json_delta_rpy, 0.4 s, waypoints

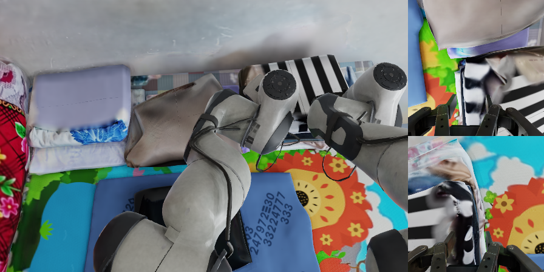R 698 -320 144, 24 -1 -97, -97 8 -24, 55. L 718 -145 138, 33 -15 -93, 94 -5 34, 55. Camera 120 83 1106, 51 -2 -86, -5 -100 0

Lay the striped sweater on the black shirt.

{"right": {"position": {"x": 9.7, "y": -3.4, "z": -23.5}, "rotation": {"roll": -0.3, "pitch": -0.7, "yaw": -0.1}}, "left": {"position": {"x": 6.7, "y": -6.6, "z": -20.5}, "rotation": {"roll": -0.8, "pitch": -1.1, "yaw": 1.5}, "grip": 0.63}}
